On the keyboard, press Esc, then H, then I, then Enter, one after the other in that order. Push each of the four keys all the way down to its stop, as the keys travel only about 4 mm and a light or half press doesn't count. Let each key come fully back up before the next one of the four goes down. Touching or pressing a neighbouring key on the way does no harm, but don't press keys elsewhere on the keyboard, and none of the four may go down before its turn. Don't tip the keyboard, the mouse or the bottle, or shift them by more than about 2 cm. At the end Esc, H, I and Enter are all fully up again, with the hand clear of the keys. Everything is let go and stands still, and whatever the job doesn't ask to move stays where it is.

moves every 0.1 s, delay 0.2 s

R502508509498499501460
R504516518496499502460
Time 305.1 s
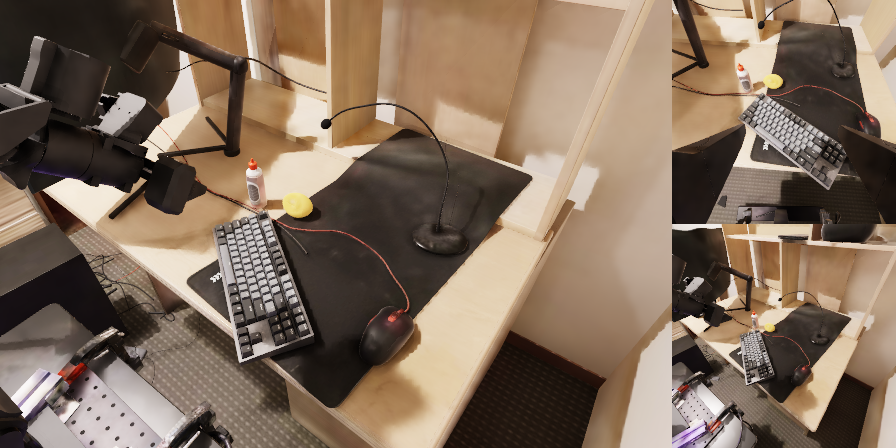C541 R445589369543566562583498444086

R507530531493498505460
R510538541492497506460
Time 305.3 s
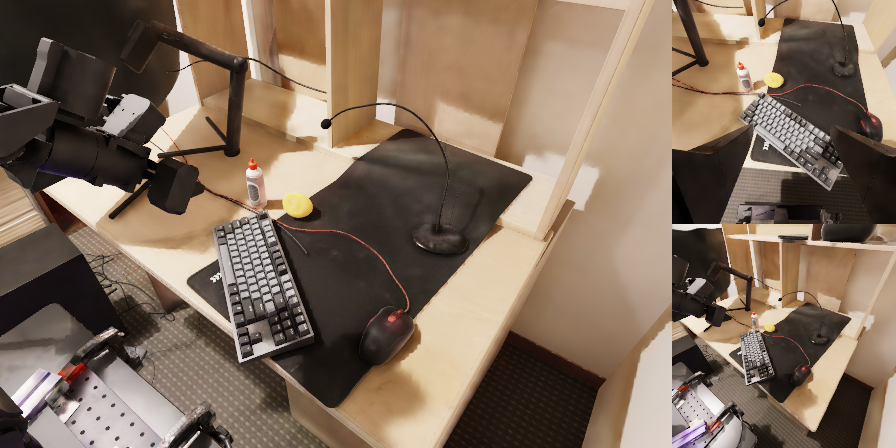C541 R446593372541569560584498445050

R512547550490497507472
R513550554488496507486
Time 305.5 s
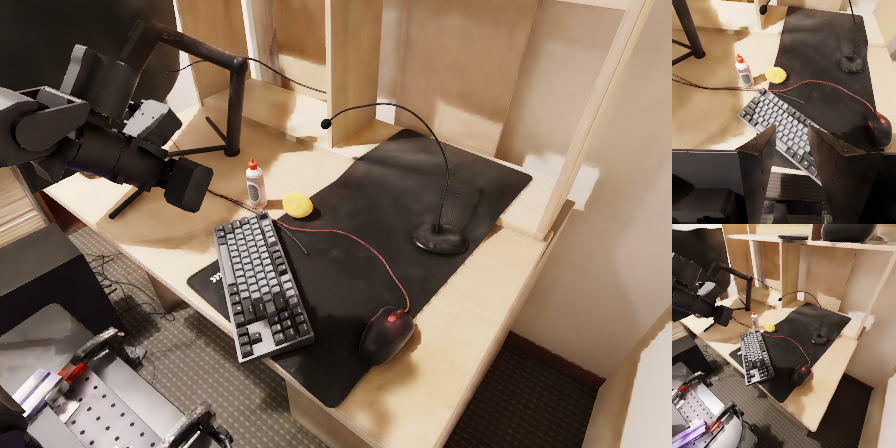C541 R448600380537574556585498447015

R512548551489497507500
R511544547490497507500
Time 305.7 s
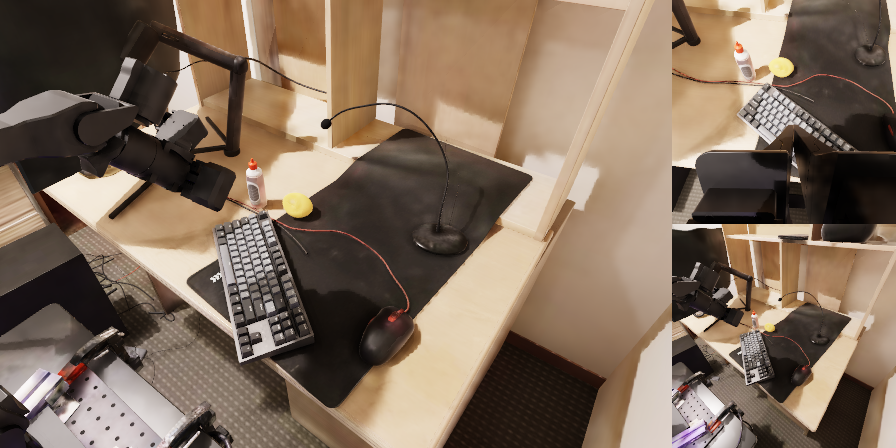C541 R450610391532580551586498449000

R508532536493497505500
R506523526495498504500
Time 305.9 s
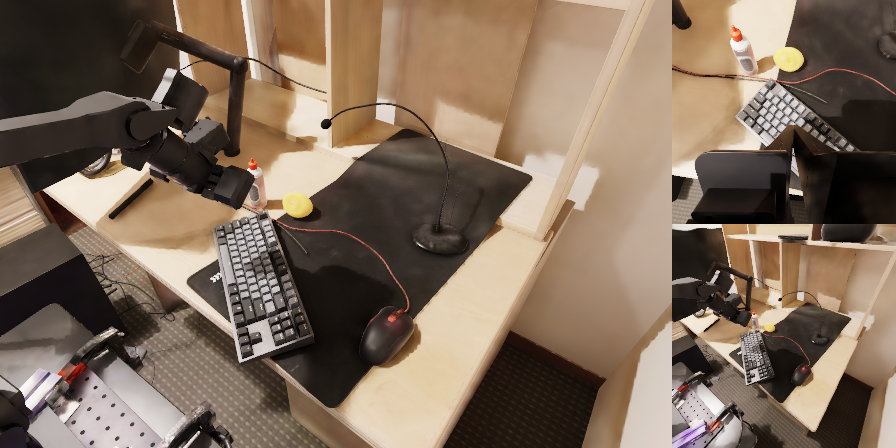C541 R452620400527585545587498451000

R503511513497499502500
R501504504
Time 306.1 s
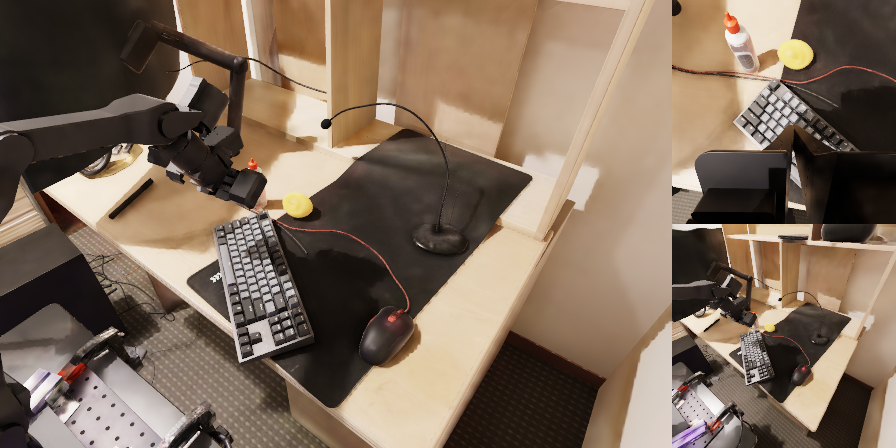C541 R453625405524587543588499453000

hold
hold
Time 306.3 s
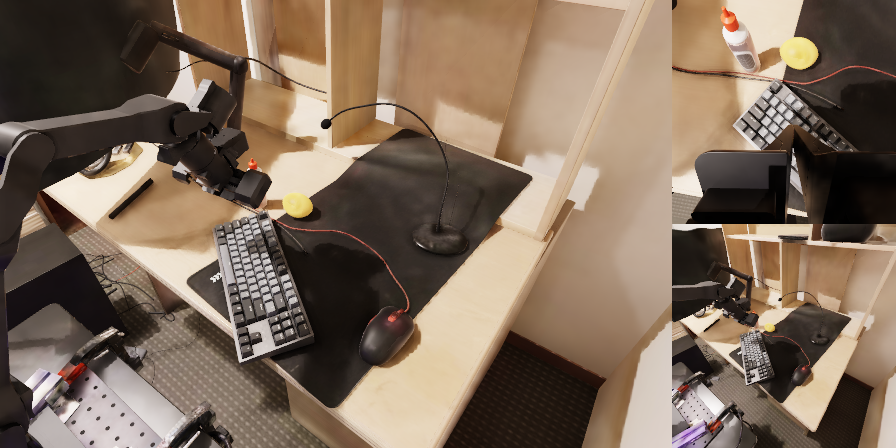C541 R453626406523588541588499453000

hold
hold
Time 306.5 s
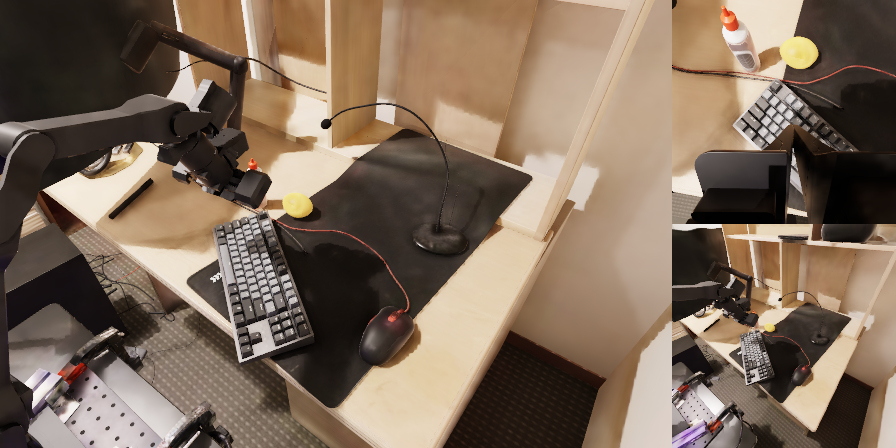C541 R453626406523588541588499453000

R504508514
R506517527
R509538543
R510553551
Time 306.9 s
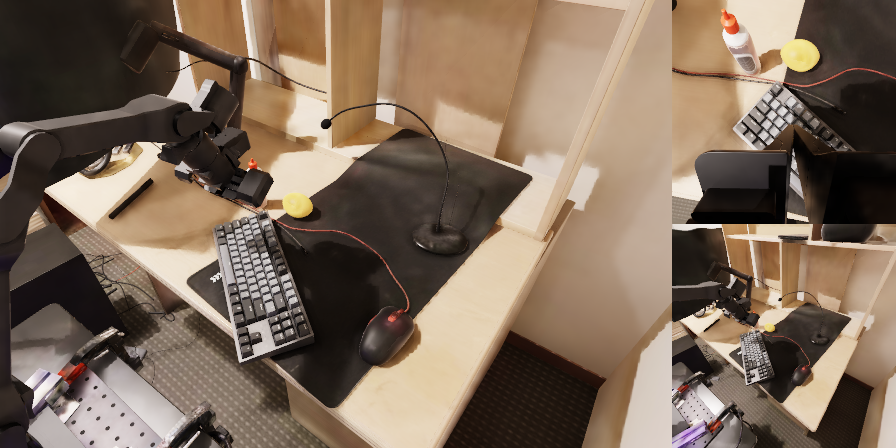C541 R454629411523588542588499453000

R508548542
R506534528
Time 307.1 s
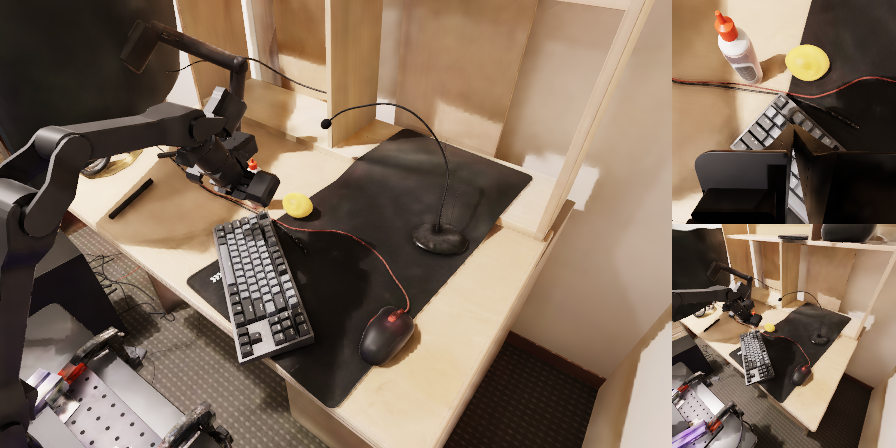C541 R456640421523588542588499453000

R504521513
R502516505
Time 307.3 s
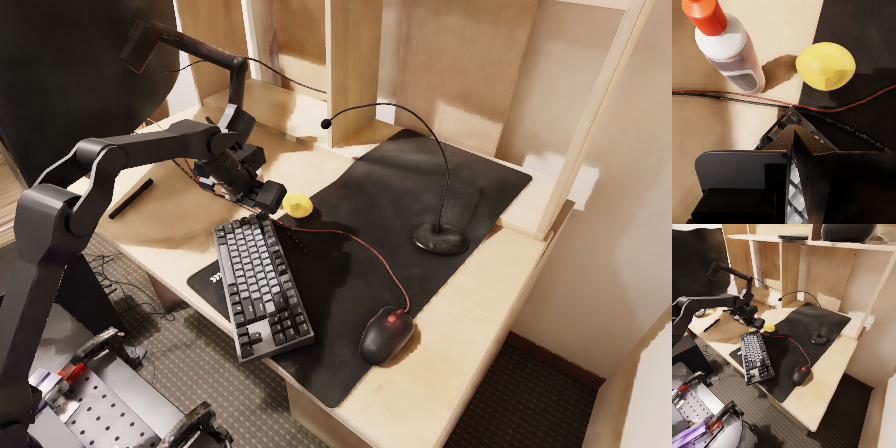C541 R457647427522588541589499454000

R500512499
R499511498
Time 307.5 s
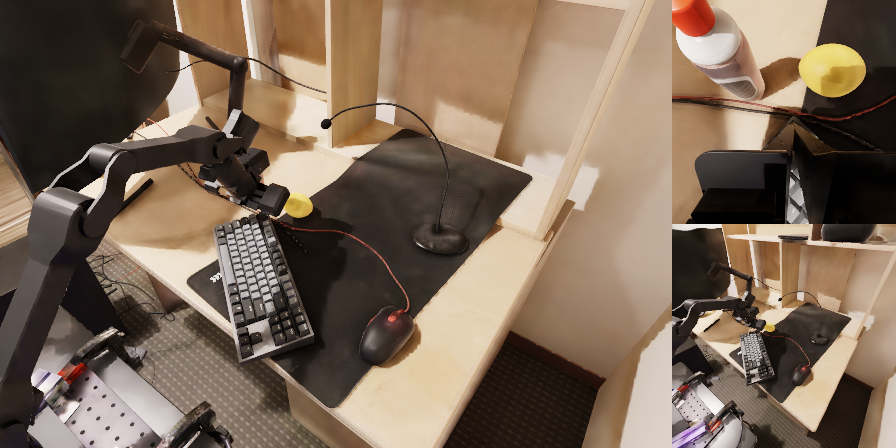C541 R458650428523588541588499453000

R499507498
R499503499
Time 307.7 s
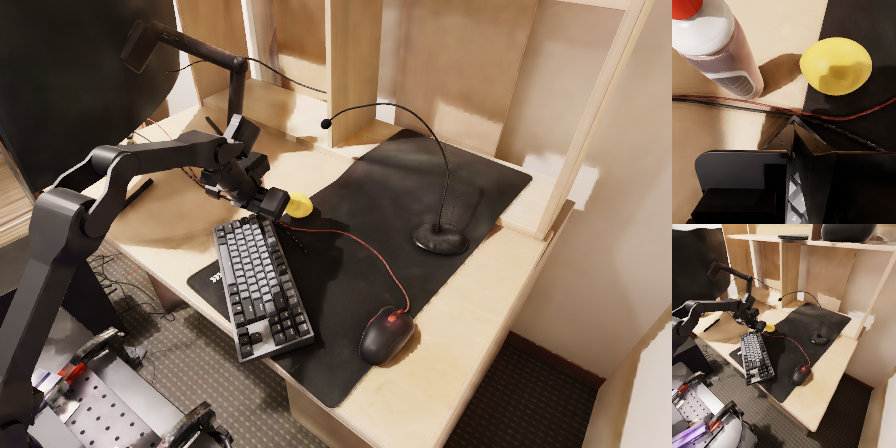C541 R458652428523588542588499453000

R500503499
R501502499
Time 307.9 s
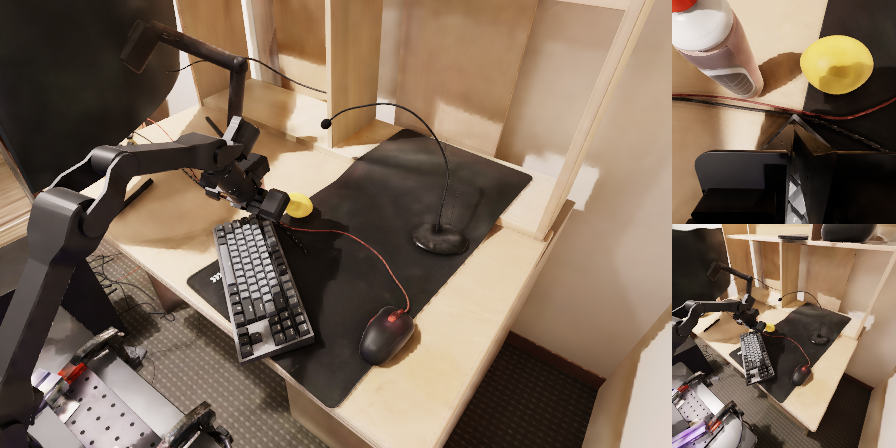C541 R458652428523588542588499453000

R500503499
R500502499
R500502499
R500502499
R500493498
R500483496
R498481486
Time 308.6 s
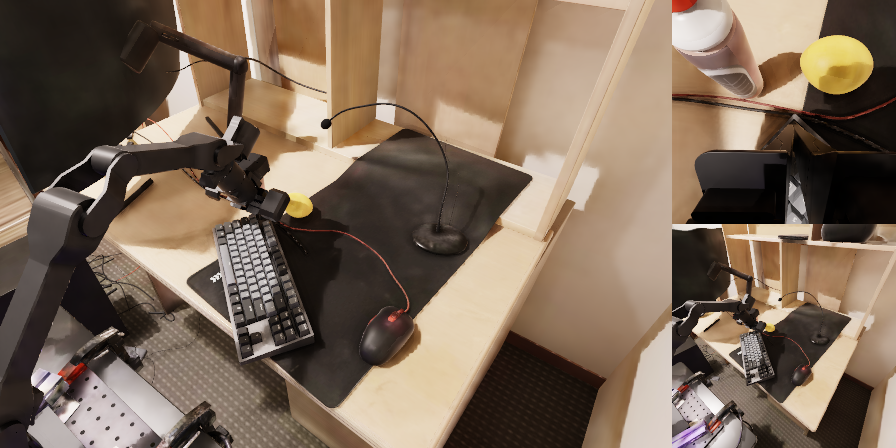C541 R457652428523588541588499453000

R498485476
R496494455
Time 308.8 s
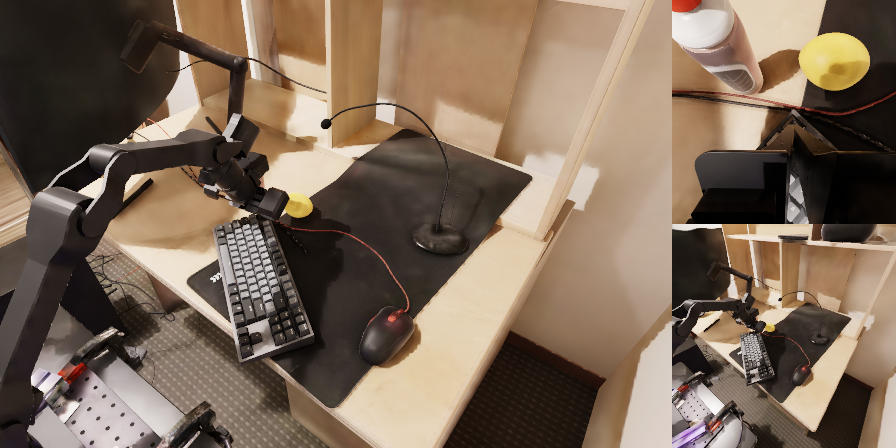C541 R457648425523588541588499453000

R495497441
R495504439
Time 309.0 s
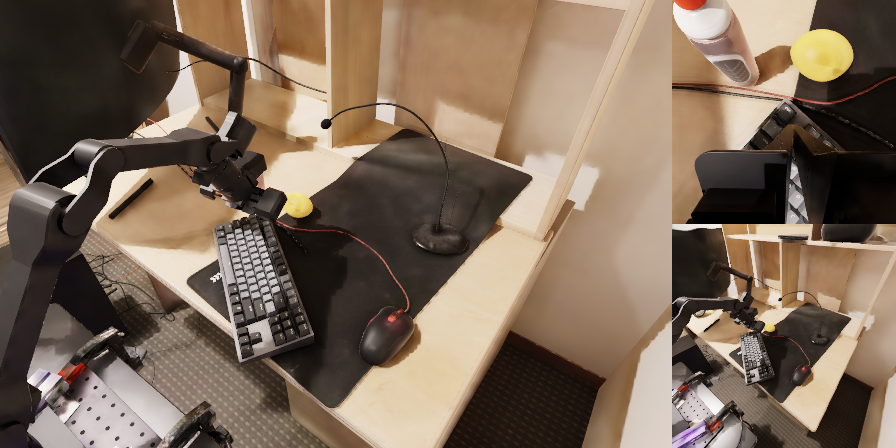C541 R456647417523589540588499453000

R495511444
R496511461
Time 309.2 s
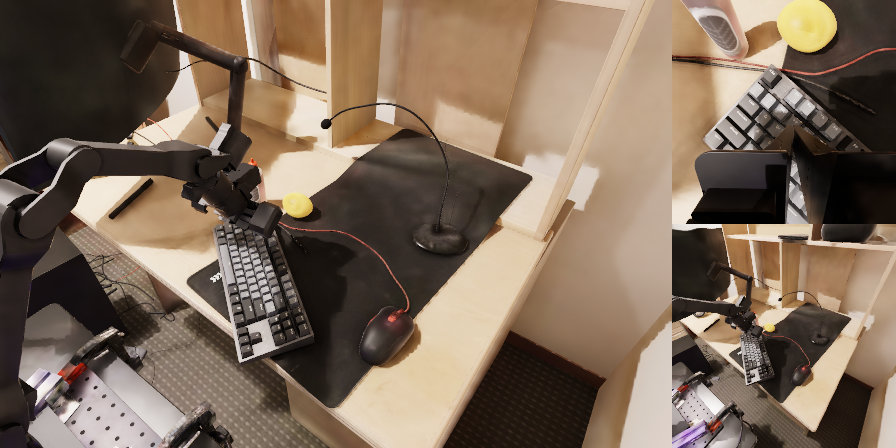C541 R456648404523588541588499452000

R498509476
R499507492
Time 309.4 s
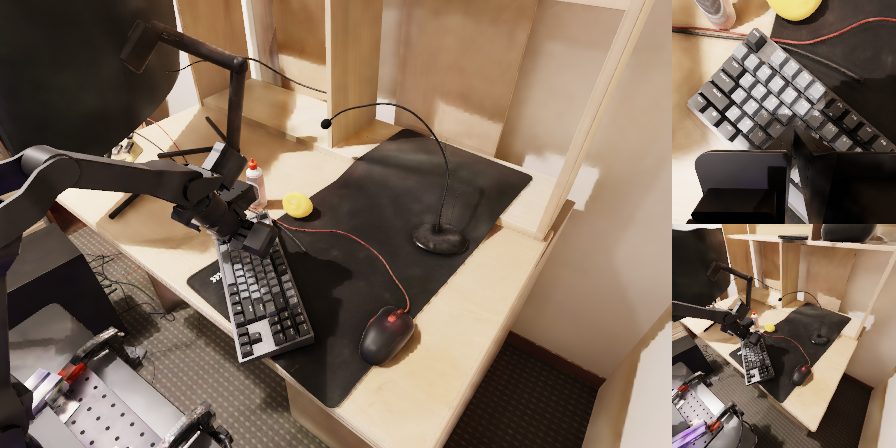C541 R455651395523589541588499452000

R500510498
R500509500
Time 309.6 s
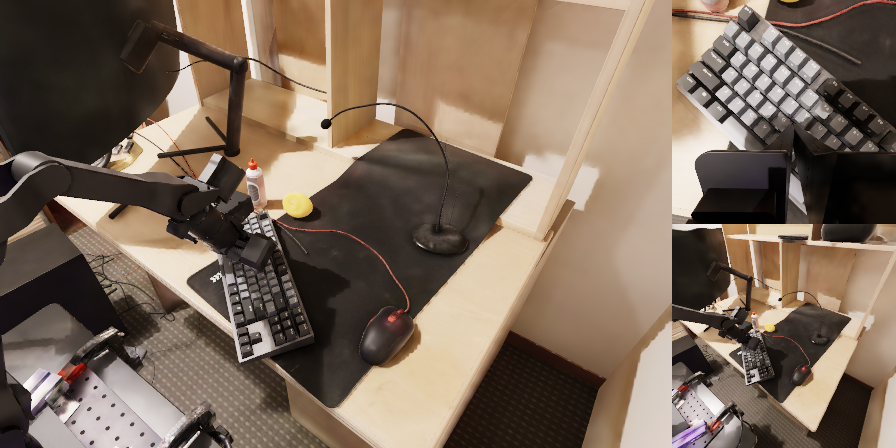C541 R454652392523588541588499452000

R500507499
R500502499
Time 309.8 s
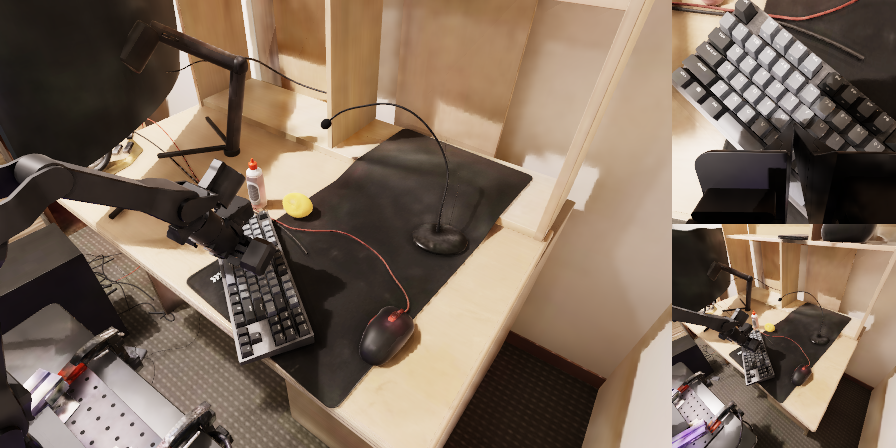C541 R454654393523588541588499452000

hold
hold
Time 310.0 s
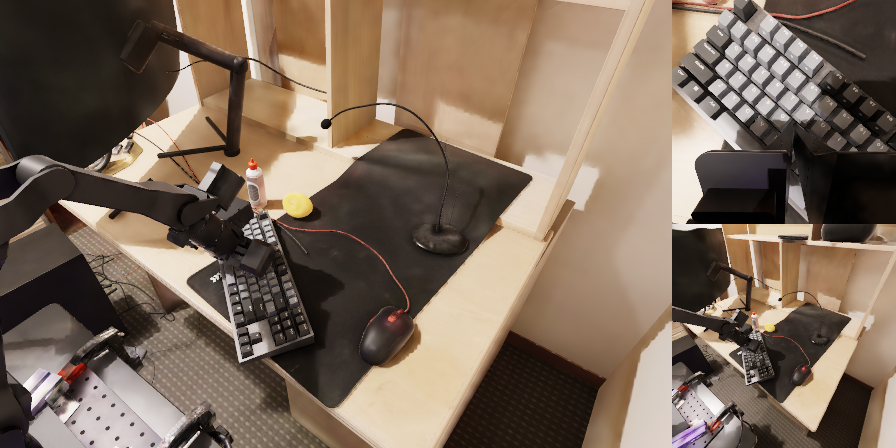C541 R454654393523588542588499452000

hold
hold
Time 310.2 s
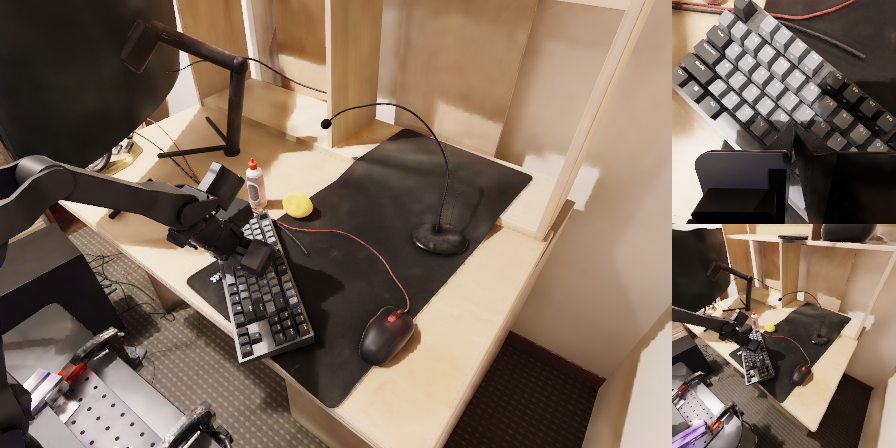C541 R454654393523588542588499452000

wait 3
R499492500
R500483500
R510480494
R520483488
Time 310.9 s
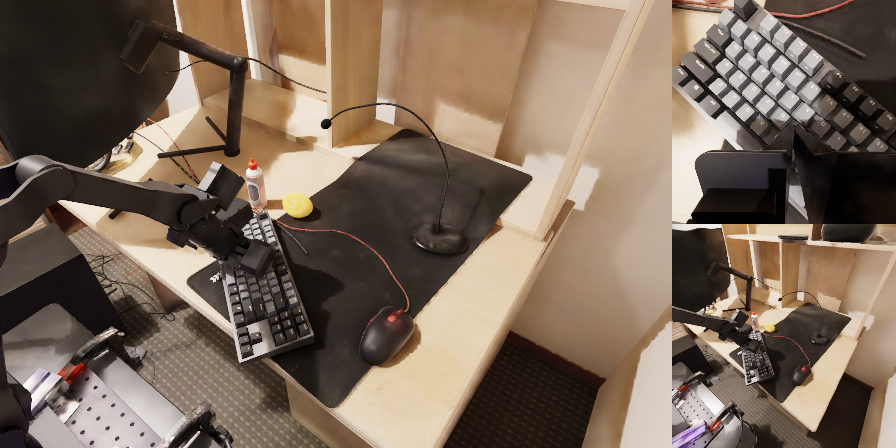C541 R454653392522589541588499452000

R522495486
R519503488
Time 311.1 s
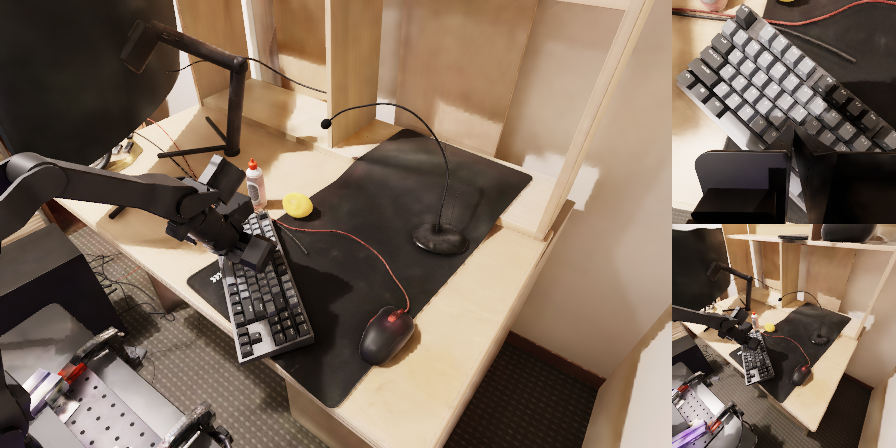C541 R458650390523588541588500452000

R510510494
R503512498
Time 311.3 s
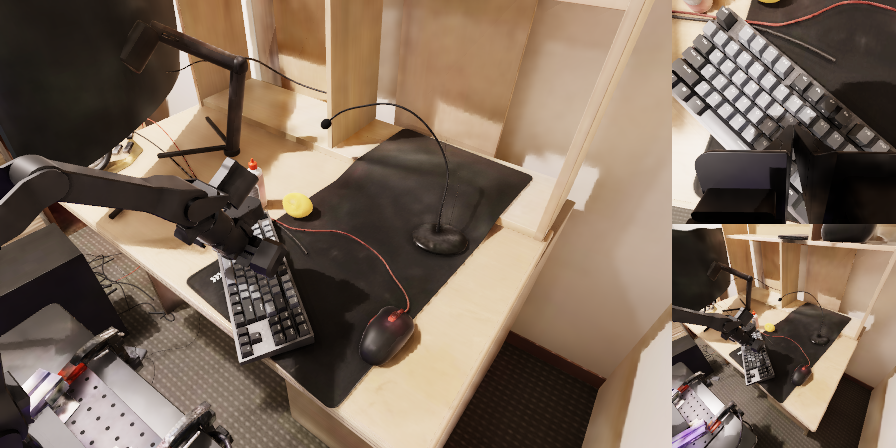C541 R461650387523588541588500452000

R499510500
R499506500
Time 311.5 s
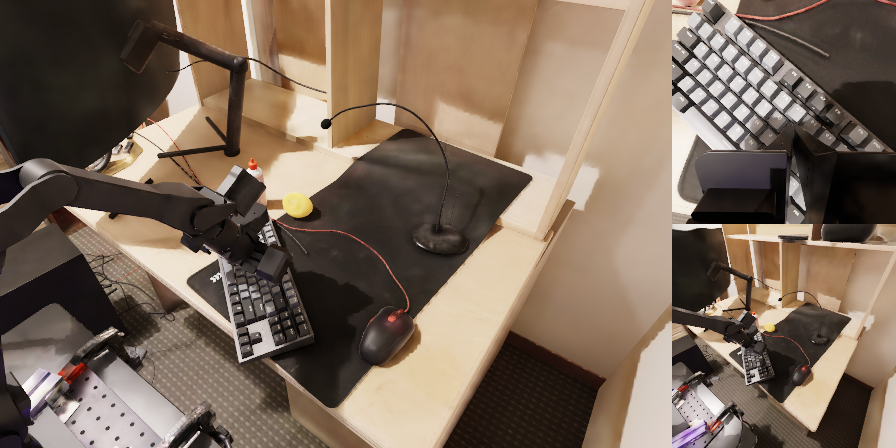C541 R462653386522588541588500453000

R499503500
hold
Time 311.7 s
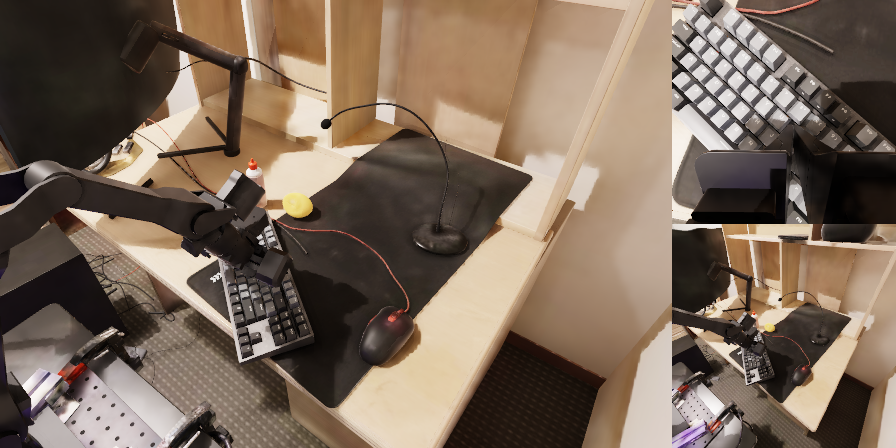C541 R462654386523588542588500453000

hold
hold
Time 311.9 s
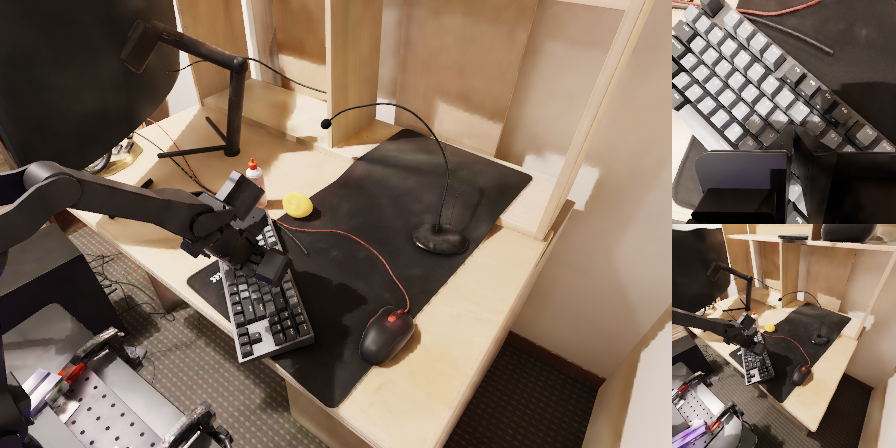C541 R462654386523588542588500453000

R500492499
R501482498
R502482486
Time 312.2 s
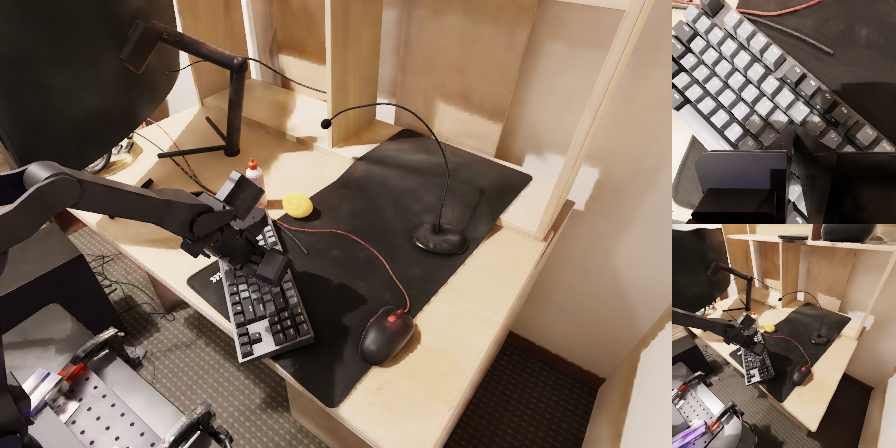C541 R462654386523588542588500453000

R505484475
R507495458
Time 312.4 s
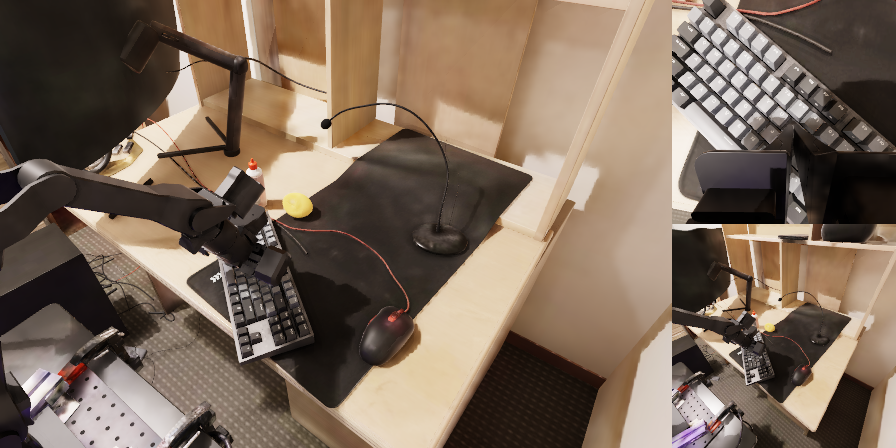C541 R462650384522588542588500452000

R509501448
R507507456
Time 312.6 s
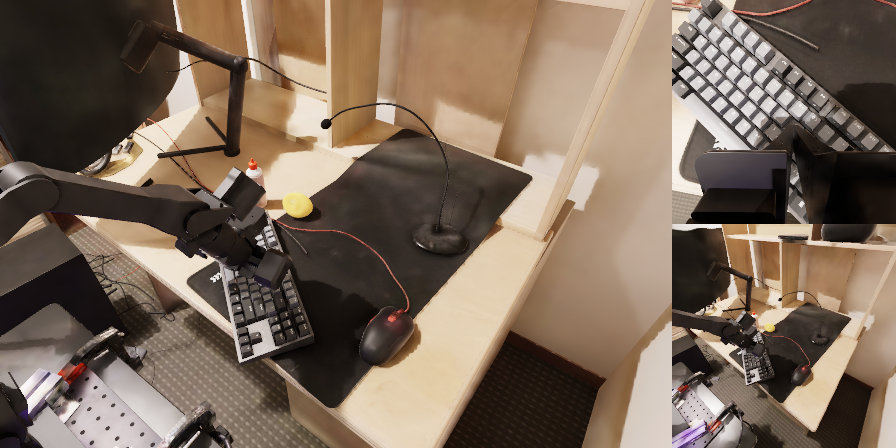C541 R463648377522588542588500452000

R505509470
R502510488
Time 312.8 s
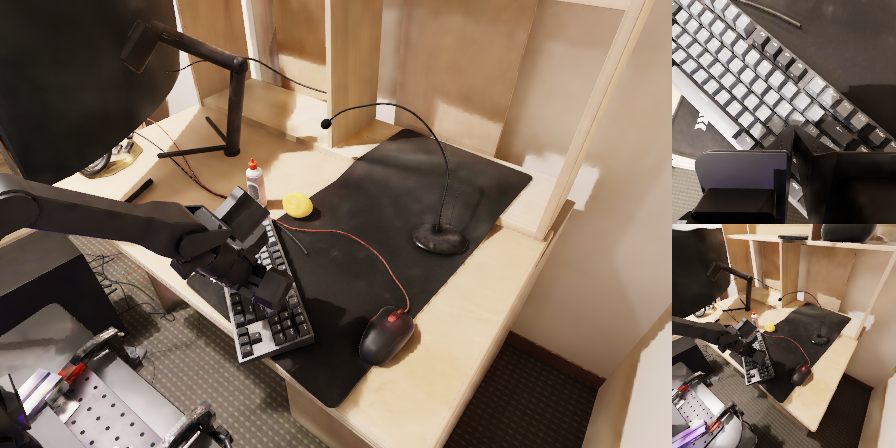C541 R465650366522588542588500452000

R501512496
R500508501
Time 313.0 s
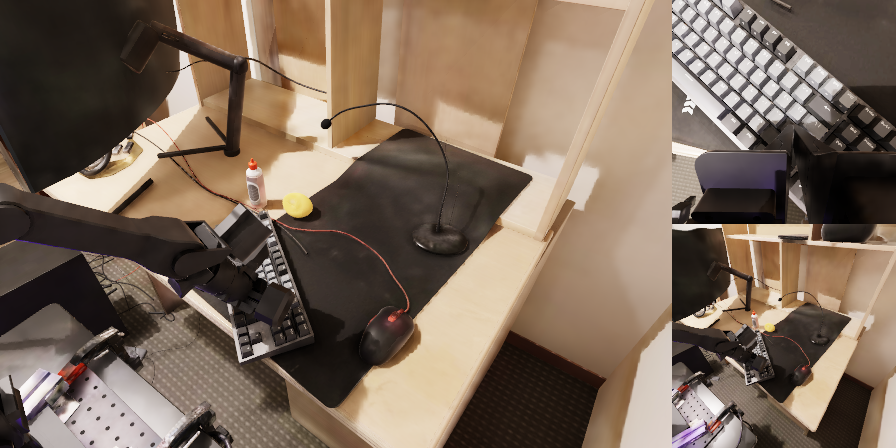C541 R465652363522588542588501452000

R500506500
R500504500
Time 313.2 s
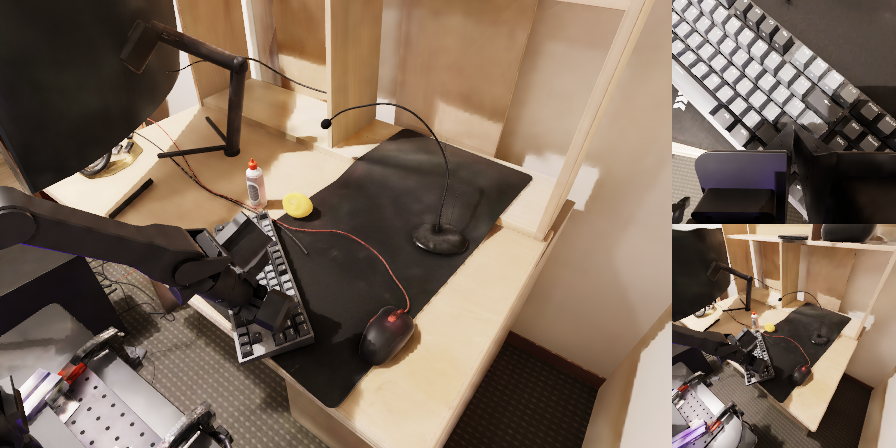C541 R465654363522588542588501453000

hold
hold
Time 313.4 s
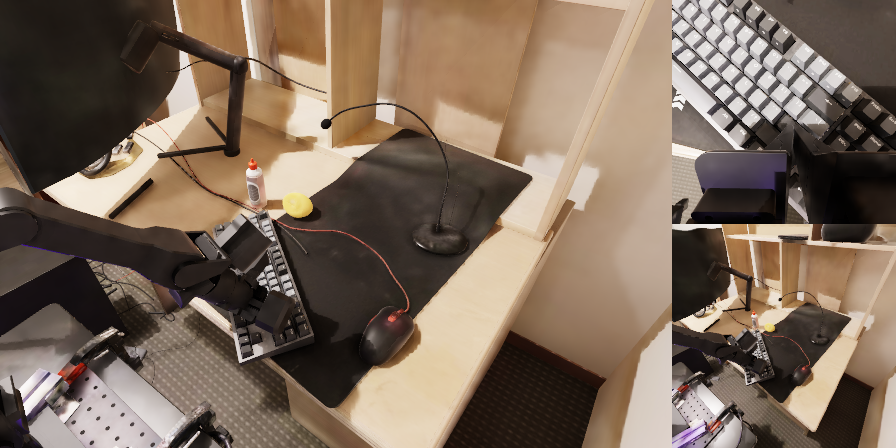C541 R465654363522587543588501453000

hold
hold
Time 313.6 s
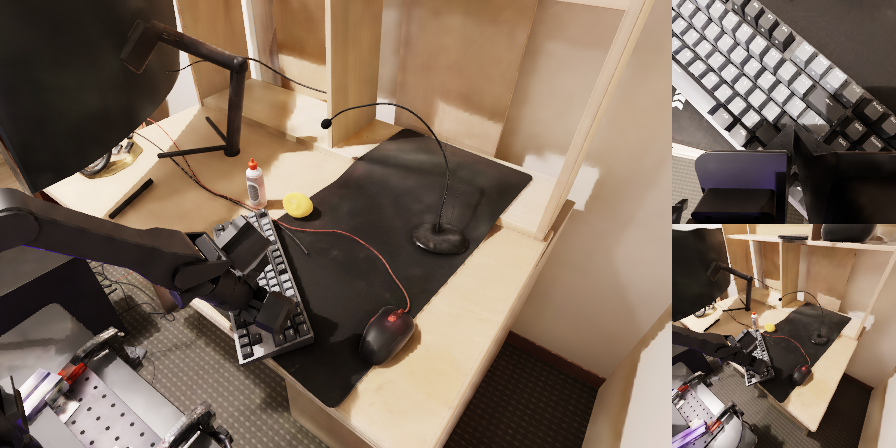C541 R465655363522588543588501453000

R500483500500500500540
R500465500500500500540
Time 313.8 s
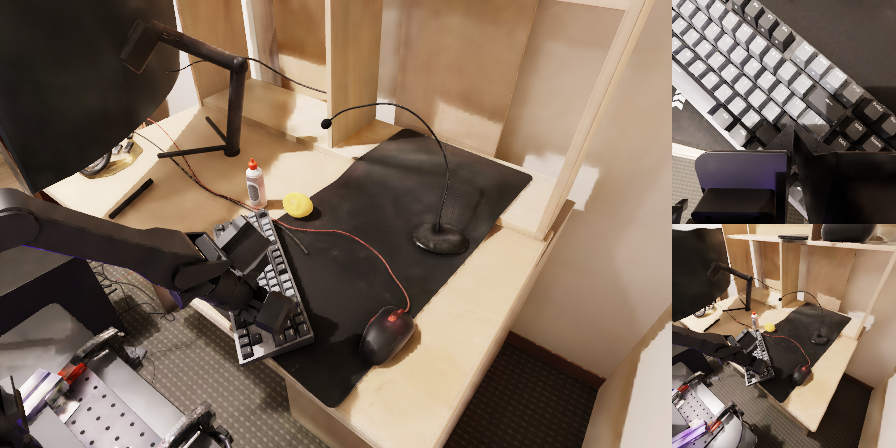C541 R465655363522588543588501453000

R497453500501500499540
R494452499501500499540
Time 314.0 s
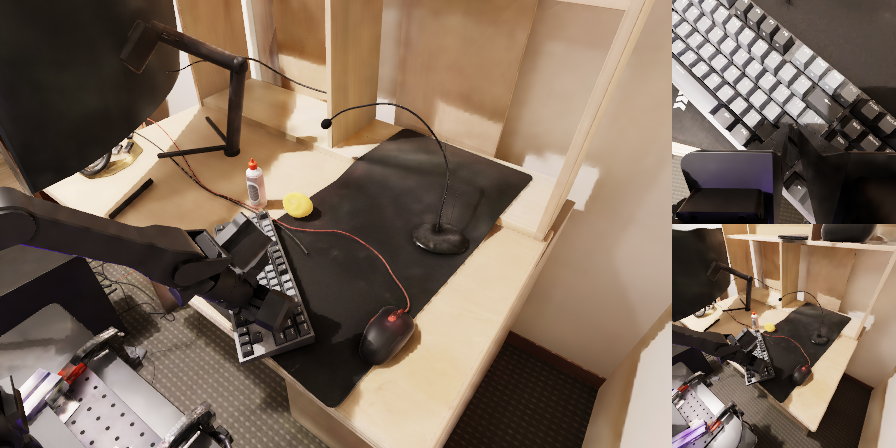C541 R465649363521588542588501453030

R490457497500500499538
R488461496500500499527
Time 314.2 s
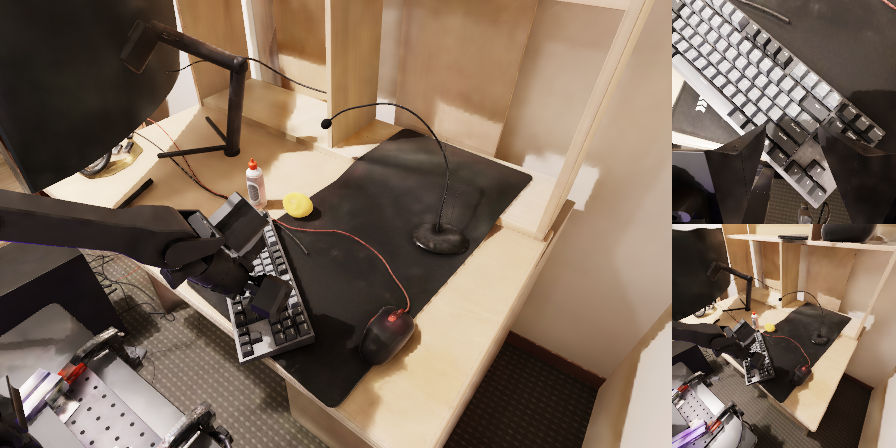C541 R464640363522588543588501453059

R485470495501500499506
R485476495
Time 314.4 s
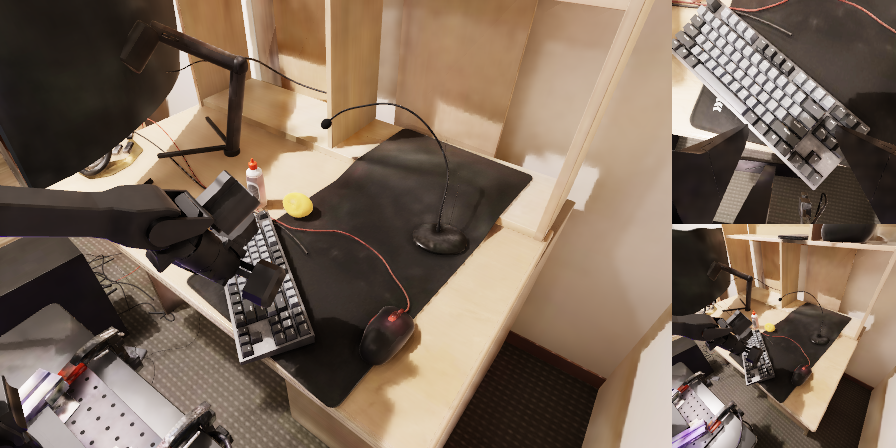C541 R461633362522588542588500453089

R488484496
R492489497
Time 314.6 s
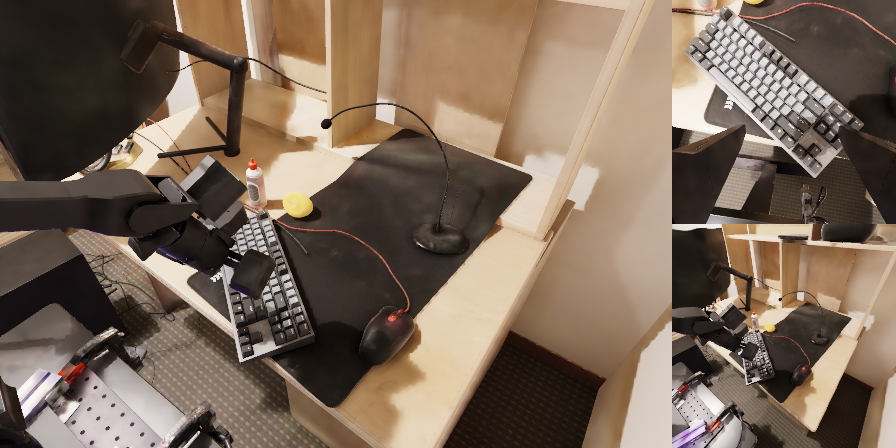C541 R458628361522588543588500453086

R496494499
R499497500
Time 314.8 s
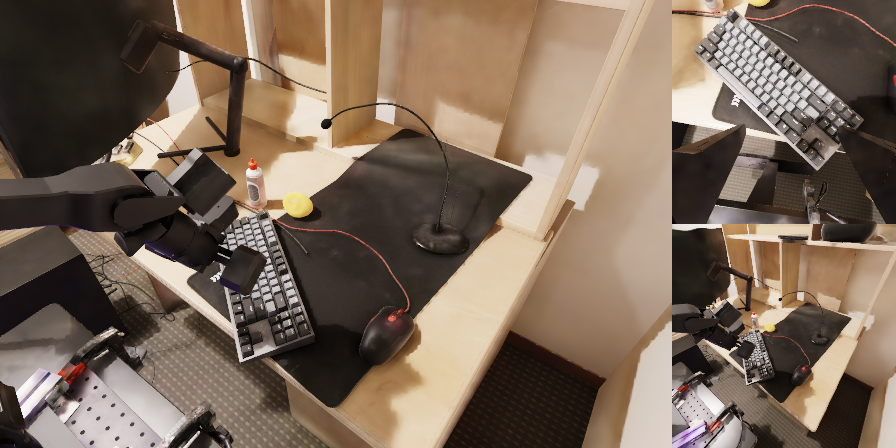C541 R456626360522588543588500453086

hold
R500498500
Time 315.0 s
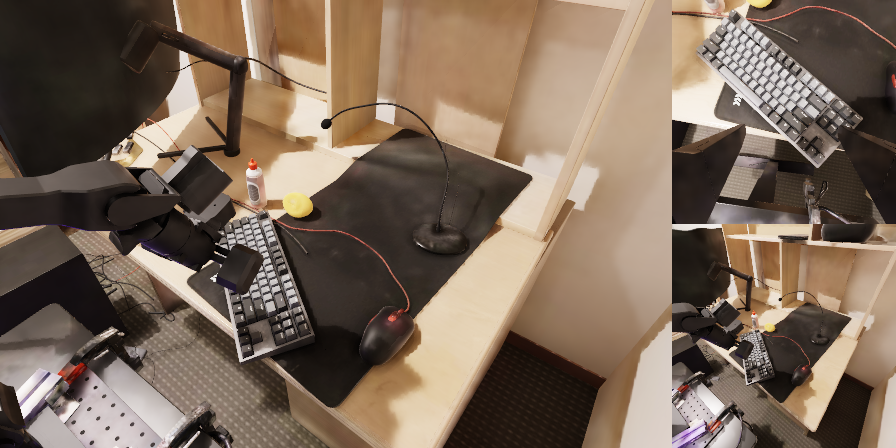C541 R456626360522588543588500453086

R500498500
hold
hold
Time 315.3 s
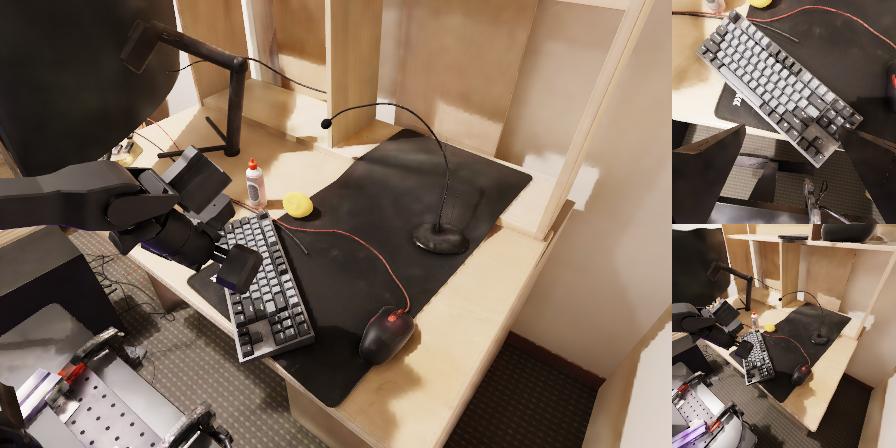C541 R456626360523588543588500453086

hold
hold
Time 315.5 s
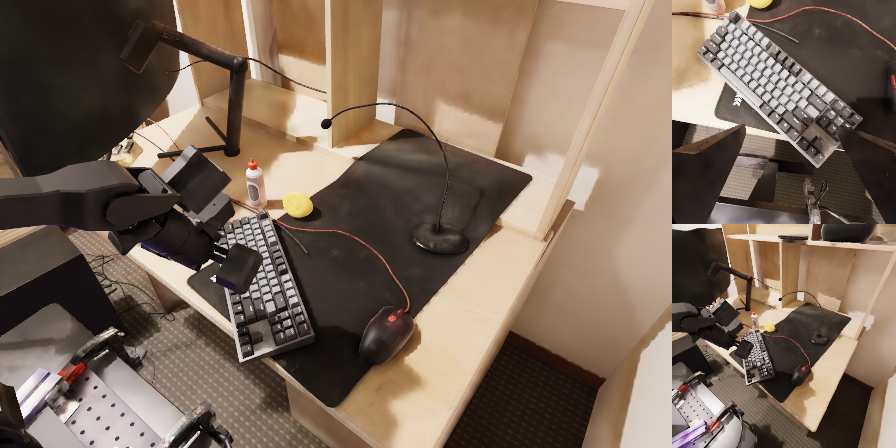C541 R456626360523587543588500453086

hold
hold
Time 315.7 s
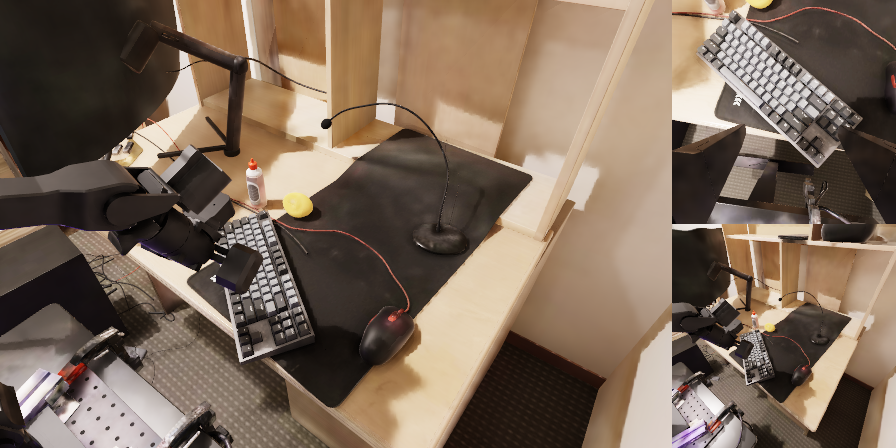C541 R456625360523587543588500453086

hold
hold
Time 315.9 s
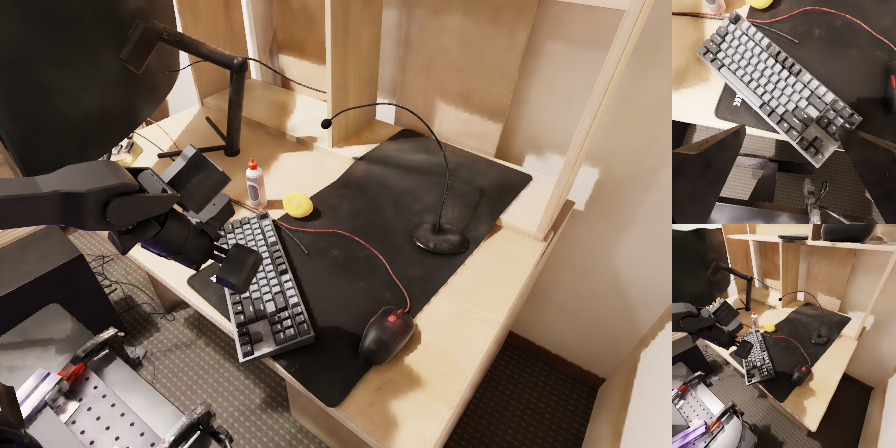C541 R456625360523587543588500453086

hold
hold
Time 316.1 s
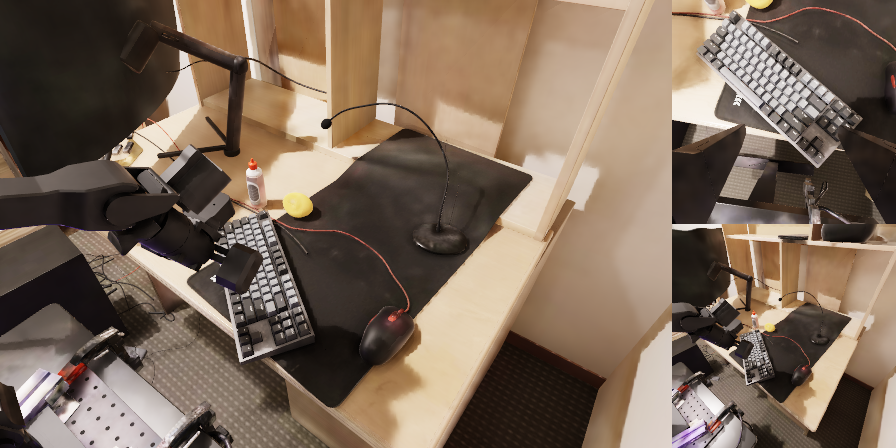C541 R456625360523587543588500453086

hold
hold
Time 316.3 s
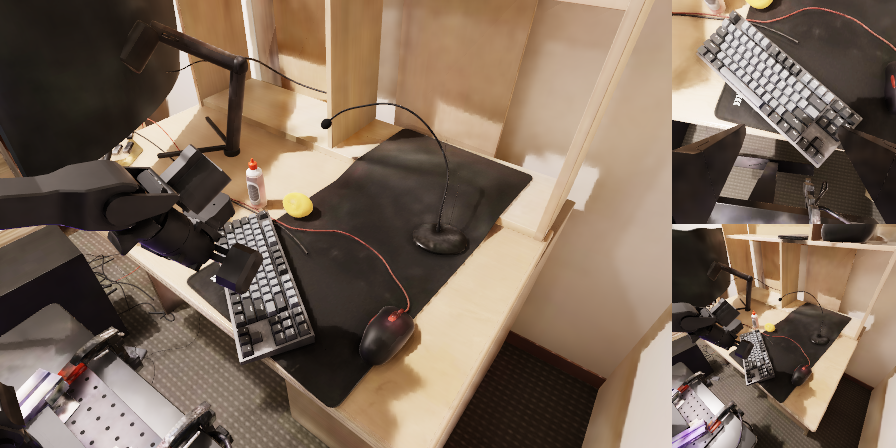C541 R456625360523587543588500453086

hold
hold
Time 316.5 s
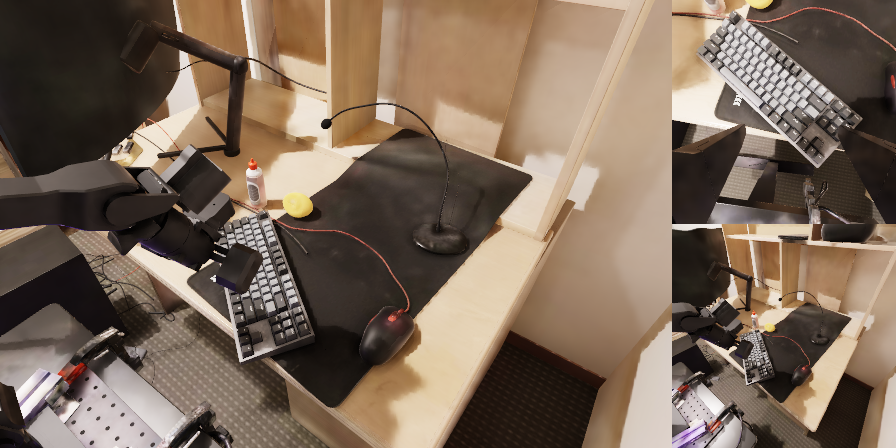C541 R456625360523587543588500453086

done
